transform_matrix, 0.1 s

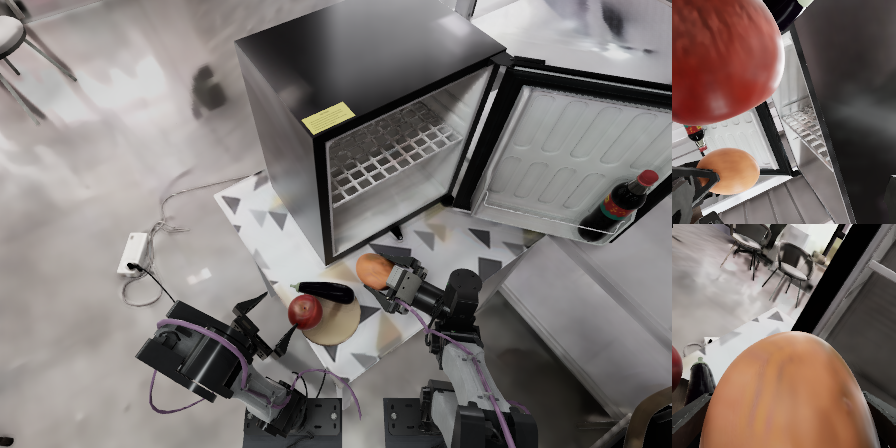R 257 -32 204, 55 83 -10, 78 -46 43, 68. L 197 184 129, 77 -63 -15, 64 70 32, 89. Camera -94 37 962, 53 2 -85, 0 -100 -2
right matrix: -0.310 0.777 0.547 0.257 0.314 -0.460 0.831 -0.032 0.897 0.429 -0.102 0.204; gripper: 0.068
left matrix: 0.095 0.636 0.766 0.197 0.341 0.702 -0.625 0.184 -0.935 0.321 -0.151 0.129; gripper: 0.089

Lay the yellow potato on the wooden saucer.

right matrix: -0.459 0.819 0.345 0.210 0.263 -0.246 0.933 0.002 0.849 0.519 -0.103 0.168; gripper: 0.063
left matrix: 0.095 0.635 0.767 0.197 0.341 0.703 -0.624 0.184 -0.935 0.321 -0.150 0.129; gripper: 0.090
